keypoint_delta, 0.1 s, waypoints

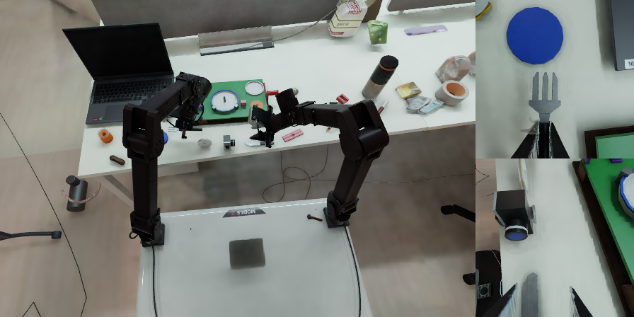R 48 830 542, -74 67 8, 12 0 99, 44. L -227 826 562, -41 91 2, 3 -1 100, 9. Camera 886, -1 89 46, 100 2 0

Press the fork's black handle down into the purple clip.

R505519492502497479492499489 L512486518509498524496498546
